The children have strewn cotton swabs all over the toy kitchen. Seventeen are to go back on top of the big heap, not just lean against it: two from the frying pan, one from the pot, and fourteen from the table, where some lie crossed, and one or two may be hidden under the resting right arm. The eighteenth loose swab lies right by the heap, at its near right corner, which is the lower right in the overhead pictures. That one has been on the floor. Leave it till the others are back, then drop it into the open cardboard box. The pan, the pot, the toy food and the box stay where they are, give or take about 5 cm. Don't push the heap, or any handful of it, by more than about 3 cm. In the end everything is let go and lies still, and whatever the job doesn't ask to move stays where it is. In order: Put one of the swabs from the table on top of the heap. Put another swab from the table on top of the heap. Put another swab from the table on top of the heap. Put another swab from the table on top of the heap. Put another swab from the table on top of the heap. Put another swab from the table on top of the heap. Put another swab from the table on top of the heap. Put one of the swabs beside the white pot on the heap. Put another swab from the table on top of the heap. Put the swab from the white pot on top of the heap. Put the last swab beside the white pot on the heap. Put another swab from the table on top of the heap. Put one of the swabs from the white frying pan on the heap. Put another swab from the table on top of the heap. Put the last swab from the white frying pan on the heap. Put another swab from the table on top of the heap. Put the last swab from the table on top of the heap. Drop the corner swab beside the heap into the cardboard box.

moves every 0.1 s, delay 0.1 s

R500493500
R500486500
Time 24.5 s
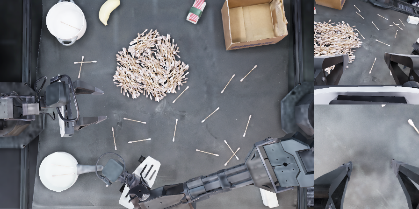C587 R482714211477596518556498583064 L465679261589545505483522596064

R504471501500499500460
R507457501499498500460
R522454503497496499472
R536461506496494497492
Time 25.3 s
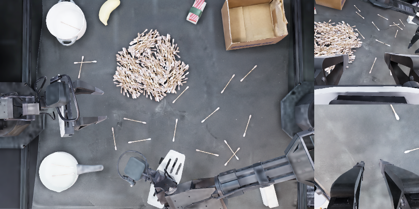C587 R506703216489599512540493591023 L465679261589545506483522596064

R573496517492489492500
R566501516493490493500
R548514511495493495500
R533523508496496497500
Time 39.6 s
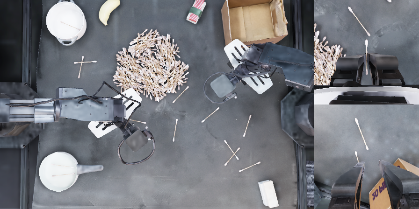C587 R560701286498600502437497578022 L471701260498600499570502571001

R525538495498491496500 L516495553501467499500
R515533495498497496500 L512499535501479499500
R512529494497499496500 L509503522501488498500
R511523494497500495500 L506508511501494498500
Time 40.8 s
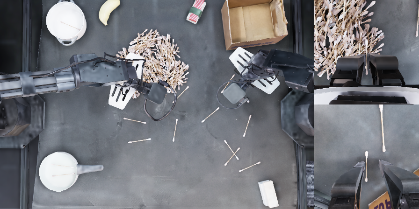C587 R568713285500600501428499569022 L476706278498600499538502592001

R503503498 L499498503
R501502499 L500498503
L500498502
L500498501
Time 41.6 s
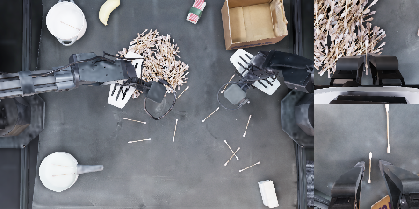C587 R569714284501600500428501570022 L476706278498600500537501593001

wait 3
R500500500500500499478 L500499500500500500528
R500500500500501499478 L500498500500500500528
R500500500500500500490 L500497499500500500519
L500496499
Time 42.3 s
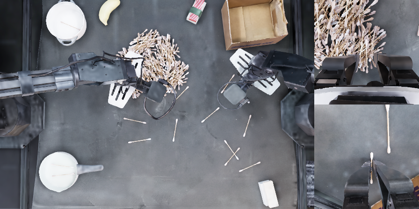C587 R569714284501600500428501569001 L476706278498600500537501593027

R500499500 L500489491500498500500
R499498500 L501482483500496500500
R500492500 L502484463500491500500
R499485500 L505488445500488499500
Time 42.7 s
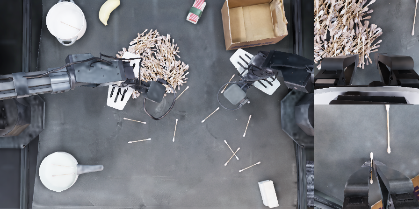C587 R569714284502600500428501569001 L475702276498600500531501595028

R493469503500501501500 L505493428500484499500
R486457506501502502500 L502497418500482499500
R469460510501506502500 L500500414500481500500
R454468513501509502500 L500500415500481500500
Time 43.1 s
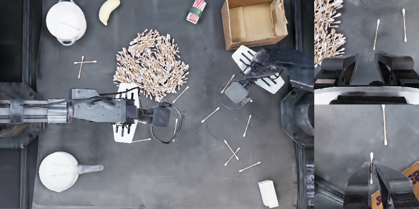C587 R568705285503600499430503571001 L477700252499600500507500600028

R436482517501511502500 L500507427500484500500
R424491520501513501500 L502512438500487500500
R417495522501515501500 L504520458500492500500
R414496523501515502500 L504526474500496500500
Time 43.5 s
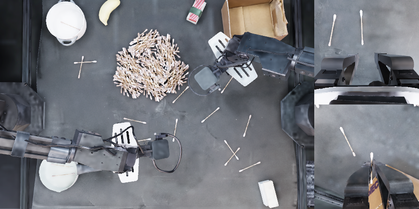C587 R547700291503600499442502582001 L476703228498600501485499599028

R414496523501515502500 L504522487
R416495523501515502500 L503516493
R427493519501513502500 L501509496
R438492515501510503500 L499506496
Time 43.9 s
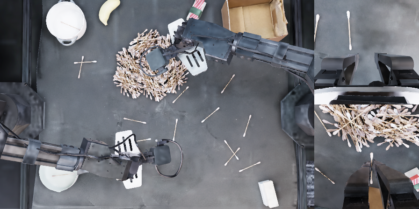C587 R519702299504600499460502592001 L478708224499600500482500598028

R456494509501506503500 L498505497
R471498505501504503500 L498504497
R482504501501502503500 L498504497
R488507500501500503500 L498504497
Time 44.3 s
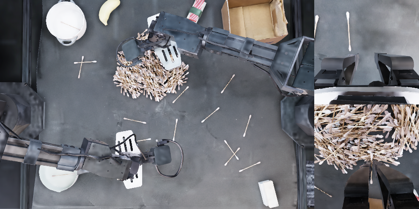C587 R507704302505600499468503595001 L478709224499600500482500598028

R490503499502500504500 L498503497
R492498499501500504500 L499501498
R494495498501499503500
R496495498
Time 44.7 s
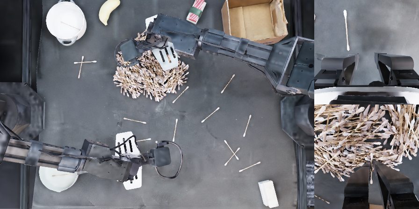C587 R506707302504600499468502595001 L477710224498600500483499599028

R496494498
R496494498
R496494498
R497495497
R497495498
R497495498
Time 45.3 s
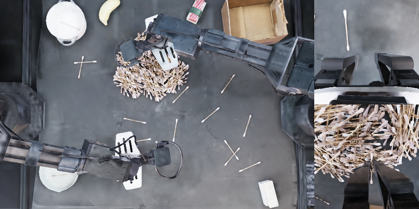C587 R505707302503600500468501595001 L477710224498600500483499599028

R498496498
R498496498
R499496499
R500496501
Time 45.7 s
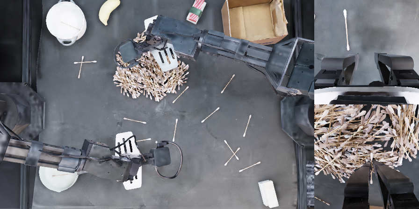C587 R504707301502600500468501595001 L477710224498600501483499599028

R501496503
R501497503
R501498503
R501500503
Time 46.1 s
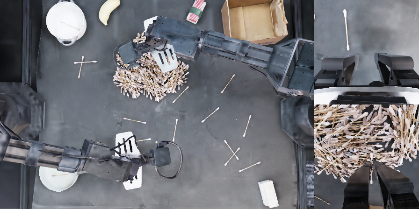C587 R504706301502600500467501594001 L477710224498600501483499599028

R501499502
R501499502
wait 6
R500500501500501500522 L504500505
R500499501500501500522 L507500510
R500497500500500500515 L515502521
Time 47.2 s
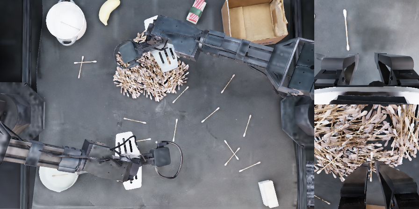C587 R505706301502600500468501595013 L477710224498600501483499599028

R499496499 L523503531
R505490495500498500500 L521505529
R510484490500495501500 L515507522
R526486475500489500500 L509508511
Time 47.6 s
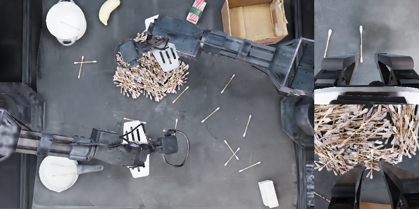C587 R506704301502600500467501594021 L482712232498600500483499599028

R538492463500484500500 L506508504
R549498450500478500500 L504506503
R556502442500475499500 L503504502
R562505440500474499500 L503501503
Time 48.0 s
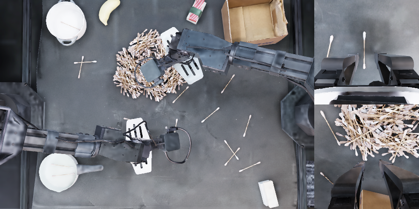C587 R520699290501600500449500586021 L484714233498600500483499599028

R564507440500473498500 L502502503
R565507440500473498500 L502501503
R566508440500474498500 L502501503
R565509441499474498500 L502502503
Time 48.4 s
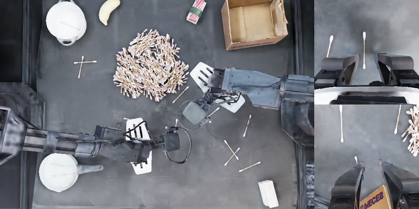C587 R542698270499600501424499565021 L484714233498600500483499599028

R565511443499474497500 L502502503
R557521450500477496500 L502502503499500499473
R550530457500480496500 L502502503499500499473
R535536472500486496500 L501502503500500499486
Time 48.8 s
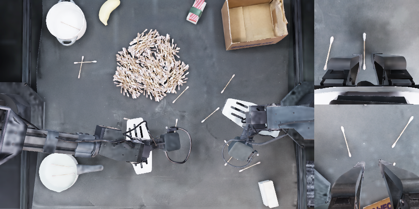C587 R562700251498600501408498540021 L484714233499600500483500599008

R524537483500492496500 L499502503
R515533493501497496500 L498502503
R511529496501499496500 L498501503
R509522499501500495500 L498494502
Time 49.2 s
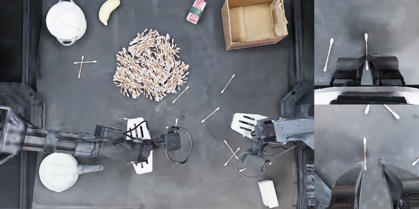C587 R567709246497600500405497531021 L485714233500600500483500599001

R508518499501500495500 L498487502
R509514499501500495500 L500472507500499501500
R509512499501500495500 L503458510500498499500
R509510500501500495500 L510458528499495498500
